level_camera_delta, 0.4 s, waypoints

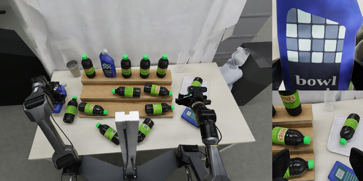R 276 682 424, 2 59 81, 100 2 -4, 85. L -532 912 520, 1 100 -1, 100 -1 -9, 86. Camera 976, 0 83 56, 100 0 0

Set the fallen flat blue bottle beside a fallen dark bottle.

R501500500500500500501 L498494501501499501472
